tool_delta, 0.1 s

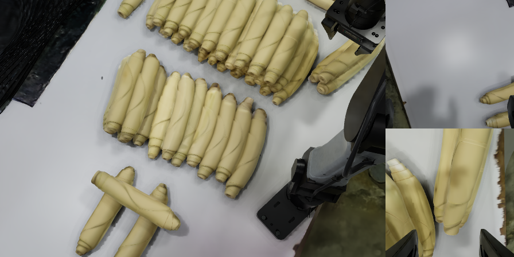R 293 673 386, 8 100 1, 77 -5 -64, 55. L -343 500 -17, -29 89 34, 73 -2 68, 98. Camera 796, 0 95 30, 100 0 0

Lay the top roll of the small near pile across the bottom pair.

R523507510504496508501 L500500500
